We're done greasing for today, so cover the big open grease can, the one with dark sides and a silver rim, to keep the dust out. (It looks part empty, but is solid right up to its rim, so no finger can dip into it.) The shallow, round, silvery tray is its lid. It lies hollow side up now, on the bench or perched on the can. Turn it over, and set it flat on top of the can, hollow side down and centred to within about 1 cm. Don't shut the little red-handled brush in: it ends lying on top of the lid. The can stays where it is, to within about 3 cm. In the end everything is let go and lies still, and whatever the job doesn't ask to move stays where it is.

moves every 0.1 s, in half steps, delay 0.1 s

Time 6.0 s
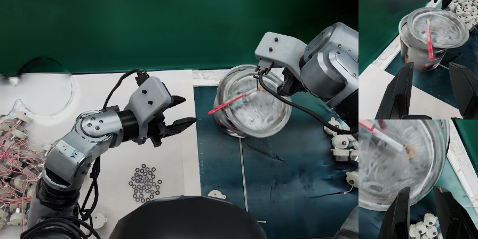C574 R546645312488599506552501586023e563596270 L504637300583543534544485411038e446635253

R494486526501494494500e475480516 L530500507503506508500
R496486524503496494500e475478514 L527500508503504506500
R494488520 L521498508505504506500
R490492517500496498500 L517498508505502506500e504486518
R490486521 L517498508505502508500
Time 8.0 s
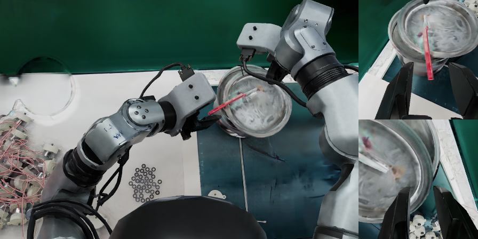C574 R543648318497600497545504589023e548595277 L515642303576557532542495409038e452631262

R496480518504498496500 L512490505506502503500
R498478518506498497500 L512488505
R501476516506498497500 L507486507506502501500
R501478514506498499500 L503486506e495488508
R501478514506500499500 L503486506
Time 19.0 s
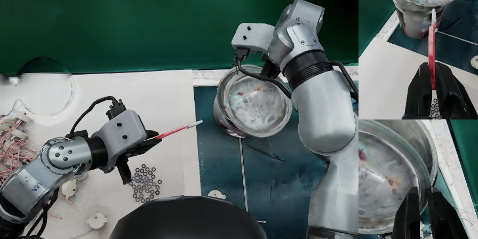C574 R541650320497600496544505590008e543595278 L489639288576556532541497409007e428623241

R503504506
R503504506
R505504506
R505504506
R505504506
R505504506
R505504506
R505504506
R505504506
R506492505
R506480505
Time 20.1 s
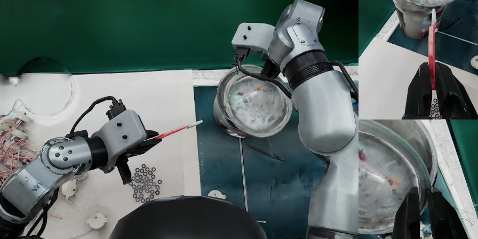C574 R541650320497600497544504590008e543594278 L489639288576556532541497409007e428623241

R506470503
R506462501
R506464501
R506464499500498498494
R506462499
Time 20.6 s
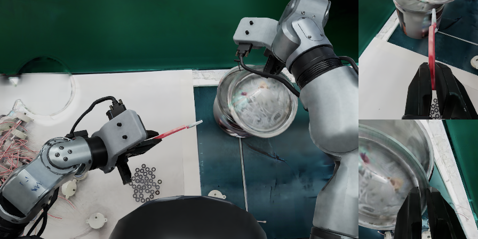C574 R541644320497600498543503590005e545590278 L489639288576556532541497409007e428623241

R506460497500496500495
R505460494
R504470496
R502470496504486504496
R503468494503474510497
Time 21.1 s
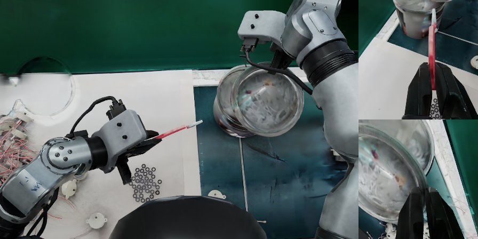C574 R542638319496600497540504592003e548586276 L489639288576556532541497409007e428623241

R502468496503474512497
R494472495507470515498
R492470495510468519498
R495466494516468525498
R487466493519466530498
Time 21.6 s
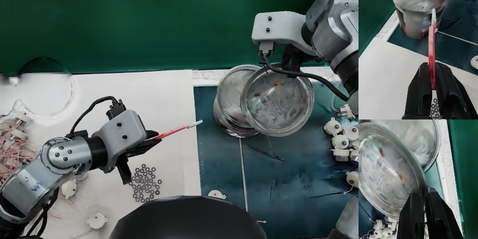C574 R545633316485599500520503598002e557582271 L489639288576556532541497409007e428623241

R485466491523470530498
R481468490525470532498e546486460
R483470490527474532498
R485472489529478533498
R485472489533482531498
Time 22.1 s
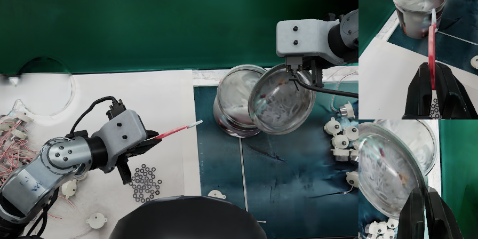C574 R545628314464592513504487599002e568580262 L489639288576556532541497409007e428623241

R483472490535482531498
R481472492538484529498
R481470492540488528498
R481470492542490526498
R481470490542492526498
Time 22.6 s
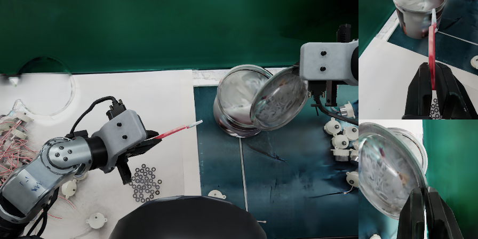C574 R545625311446577533502462593002e576581251 L489639288576556532541497409007e428623241

R483470490544492522498
R485470487544494520498
R487472485545494516498
R487474485545496514498
R487476485545496512498
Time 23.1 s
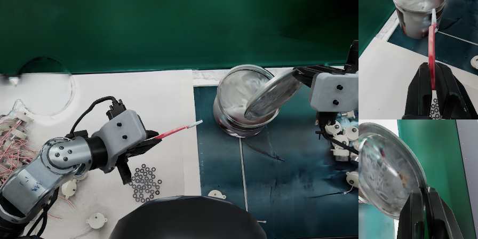C574 R544621308436555553508436576002e580582242 L489639288576556532541497409007e428623241

R487480485545496510498
R485482485543496508498
R483482484542498504498
R485486487532498503498
R485492491532498501498
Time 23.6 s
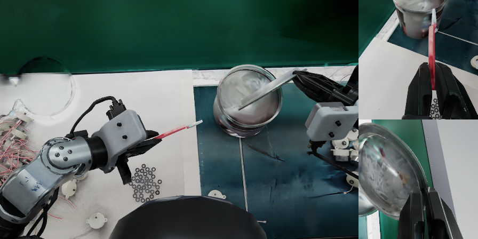C574 R541618305433533567511416553002e580582237 L489639288576556532541497409007e428623241

R484496497534498499498
R488498497526498498498
R486500501522498496498
R488500503522498496498
R488502505523498494498
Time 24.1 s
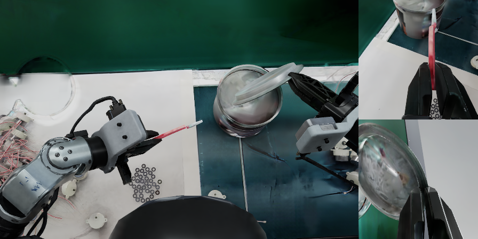C574 R540618306433520572510407535002e581582237 L489639288576556532541497409007e428623241

R488502503520498496498
R492500503514498497498
R492502503514498497498
R492502505516496495498
R492502505519498494498
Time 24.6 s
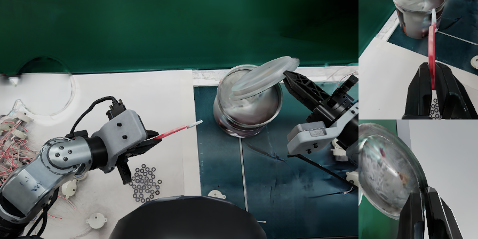C574 R538618307433512573507403523002e580583239 L489639288576556532541497409007e428623241

R492500505519496494498
R494500503514498495498
R492502503512496495498
R494502505515498493498
R491502507515496493498
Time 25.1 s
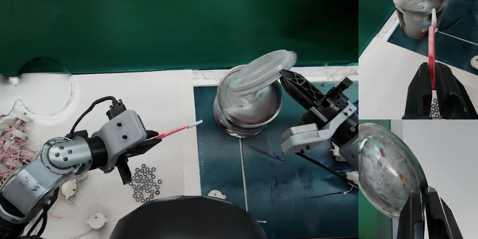C574 R537619308432506573504401512002e580584242 L489639288576556532541497409007e428623241

R491502507517496491498
R492502505517496493498
R495502506513498493498
R498500504508500497498
hold
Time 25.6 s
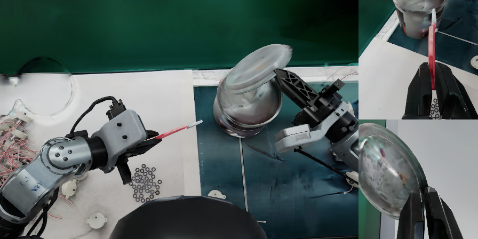C574 R535619309431502572499400503002e580585245 L489639288576556532541497409007e428623241

hold
R496500500
hold
R496498500
R498496502
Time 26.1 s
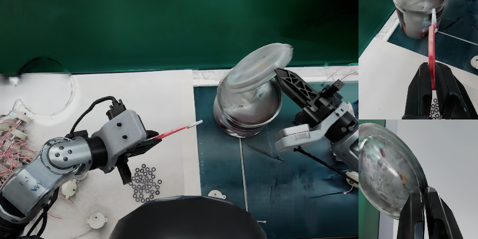C574 R536619309431502572499400502002e580585245 L489639288576556532541497409007e428623241

hold
hold
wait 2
R495510492
R491518485
R491520483
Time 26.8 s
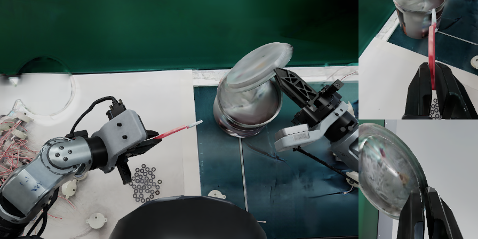C574 R535620308431502573499400501002e580586245 L489639288576556532541497409007e428623241

R491522483
R493526485
R495524486
R505522484
R514520483
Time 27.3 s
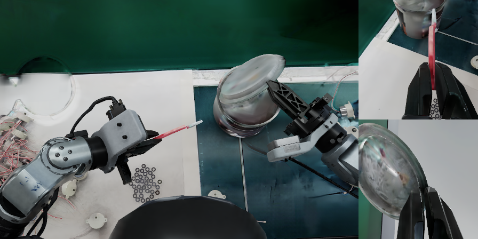C574 R534625305431501573499400501002e580587246 L489639288576556532541497409007e428623241

R514520483
R514520483
R516524481
R516522483
R516528483
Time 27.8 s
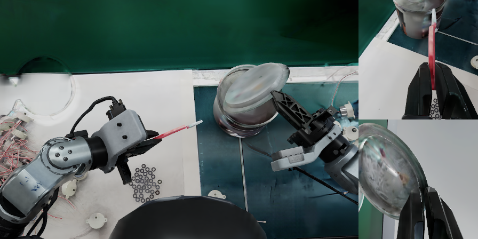C574 R536627302431499572501400499002e580588246 L489639288576556532541497409007e428623241

R518536481494500495498
R518538483492500495498
R518542483490500495498
R518548481490502495498
R518550481489502493498
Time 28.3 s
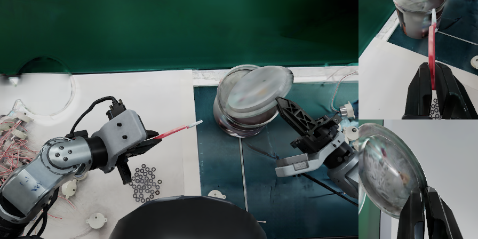C574 R538629300430493571504400495002e580590247 L489639288576556532541497409007e428623241

R516554483487502491498
R516558483487502491498
R514558483487500491498
R513556485487500491497
R511552487487500493497
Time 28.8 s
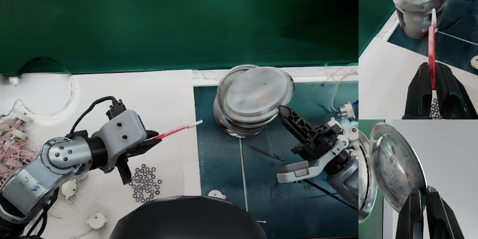C574 R540635298430494572503400495004e580593249 L489639288576556532541497409007e428623241

R509550489489502493497
R509546489489502493496
R509544491489502493496
R509540491489502493496
R509540491489502493496
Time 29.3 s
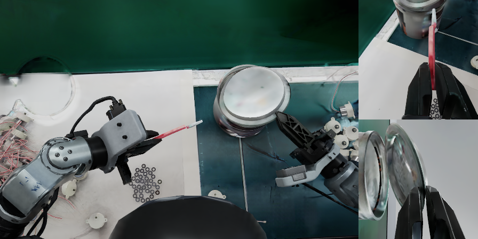C574 R541640297430495571502400496005e579597251 L489639288576556532541497409007e428623241

R509538491489502493496
R509536493490502495496
R509534493490502495496e503514494
R509532493491502493496e503512492
R506526495493502493495
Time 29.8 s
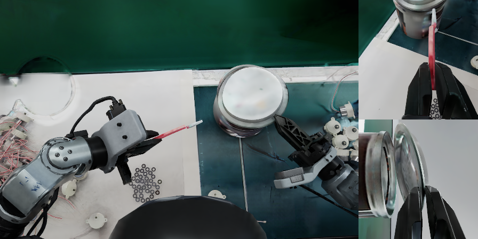C574 R541644297431497572502400498005e579599252 L489639288576556532541497409007e428623241

R504522496493500493495
R505522494492500495495
R505524494492500495495
R505526494492500495495
R505526494492502495495
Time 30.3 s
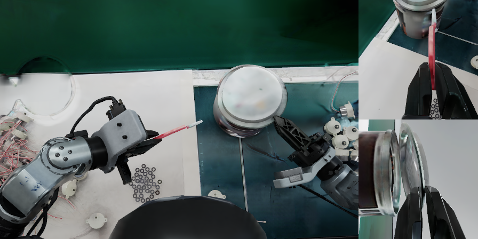C574 R541646297430497571502400498005e579601252 L489639288576556532541497409007e428623241

R505526492492502495495
R505526492492502495495
R507526493492502495495
R506524495492502495495
R506520495492502495495
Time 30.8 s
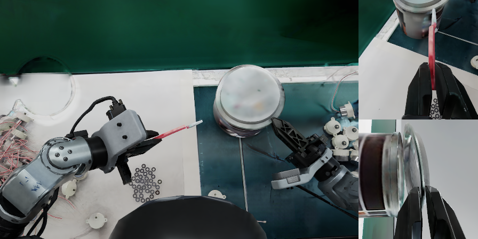C574 R541648297430497571501400498005e578602252 L489639288576556532541497409007e428623241

R506518495492502495495
R506516495492502495495
R506516495494502495495
R506516495494500495495
R506514495494500495495
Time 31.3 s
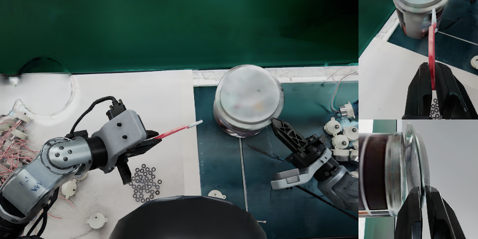C574 R541648297430498572501400499005e578603252 L489639288576556532541497409007e428623241

R505510494
R502504496
hold
hold
hold
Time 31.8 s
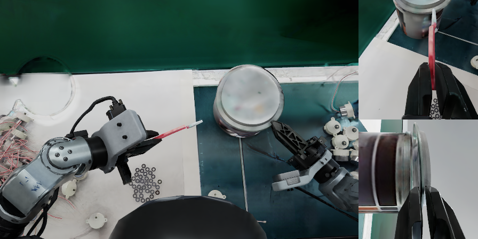C574 R542650296430502572498400502004e578603252 L489639288576556532541497409007e428623241

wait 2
R502498504
R503498506
R505498508
R503498508
R501498510
R499496508
R497496506
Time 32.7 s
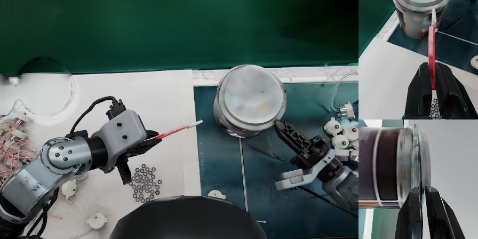C574 R543651297430503571498400502004e578603252 L489639288576556532541497409007e428623241

R495496506
R495496506
R495496506
R496496504
R498496504
R498496502
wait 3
R498500502500500500519
R498502504500500500519
R498506502500500500514
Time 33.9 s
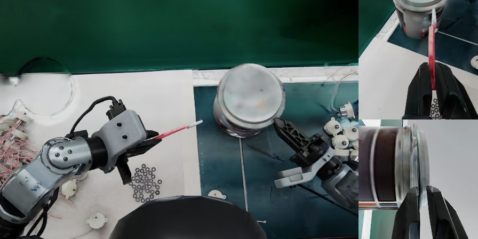C574 R543650298430502571499400501020e578603253 L489639288576556532541497409007e428623241

R500510502
R500516500
R502520496
R505522492
R505520490494502497500
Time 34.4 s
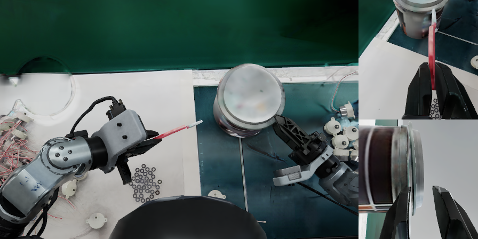C574 R542650298430497571501400497021e577604254 L489639288576556532541497409007e428623241

R507520489492502497500
R509520487492502495500
R509520487492500495500
R511520485492500495500
R512518483492500495500e508504483
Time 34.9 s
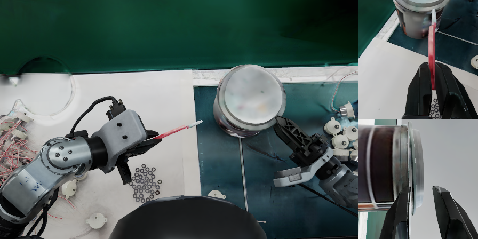C574 R543650298430497572502400497021e578605253 L489639288576556532541497409007e427623241

R510516483492500495500e510502483
R507502489
R505500494
R507504491
R509506489
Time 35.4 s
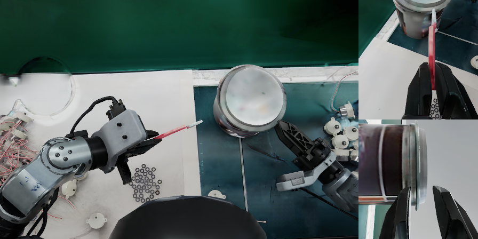C574 R545652296431500572500400500021e578605251 L489639288576556532541497409007e427623241

R511506487
R511506487
R511506485
R509506485
R507506489
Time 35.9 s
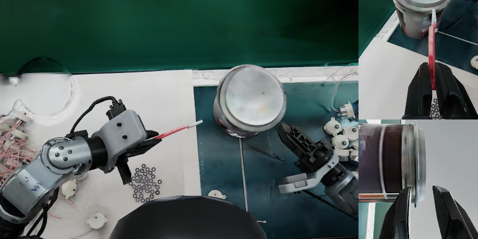C574 R546652295431500572500400500021e579605251 L489639288576556532541497409007e427623241

R505506490
R505506492
R505506492
R505508492
R505506494
R502504496
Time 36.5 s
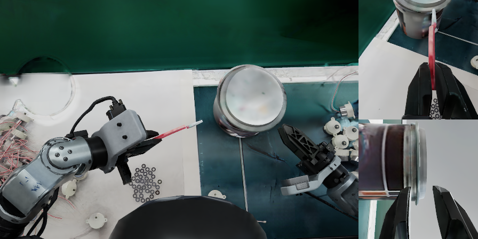C574 R547652294431501572499400501021e579605250 L489639288576556532541497409007e427623241

hold
hold
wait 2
R503500506500500500478
R507500513500500500478
R509500517500500500490
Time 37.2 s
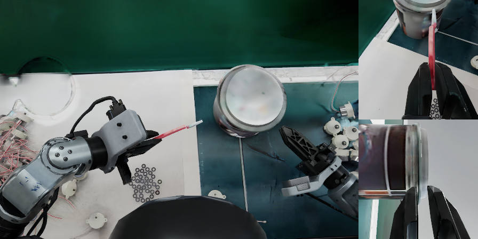C574 R548653294431502572498400502000e579605250 L489639288576556532541497409007e427623241

R504498520
R501498516
R501498516
R500496518
R500496518
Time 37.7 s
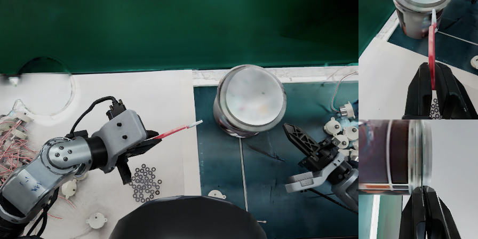C574 R549653296430503571498400502000e578606251 L489639288576556532541497409007e427623241

R500494518
R498496518e500508496
R498496518e500508496
R496494518
R493494515
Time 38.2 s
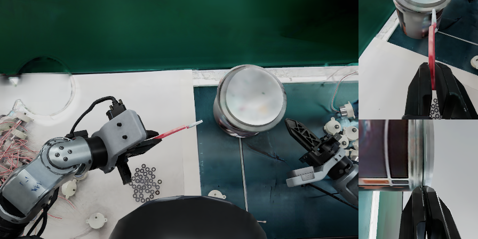C574 R550653299431503572498400502000e578607251 L489639288576556532541497409007e427623241

R489496511
R487494511
R485494513
R487494511
R487494511
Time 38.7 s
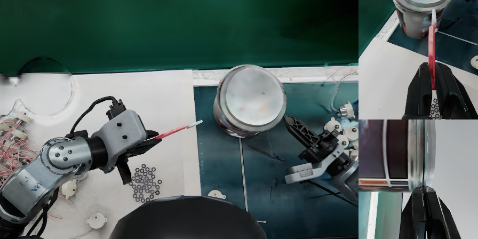C574 R549654300431503572497400502000e578607251 L489639288576556532541497409007e427623241

R487494511
R487494511
R487494513
R487494513
R489494511
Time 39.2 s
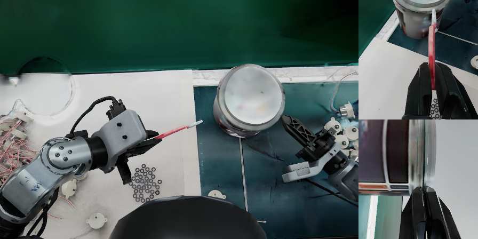C574 R547654301430504572497400502000e578607252 L489639288576556532541497409007e427623241

R493494509
R493492507
R493492507
R493492507
R497494508
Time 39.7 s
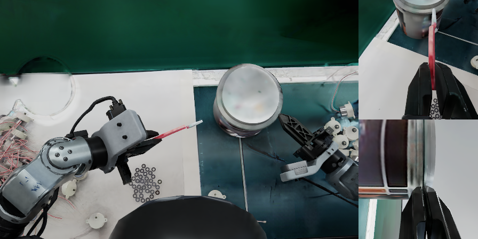C574 R547654301430503571498400502000e578607252 L489639288576556532541497409007e427623241

R499496506
R497496506
R496496504
R496496504
R498496504
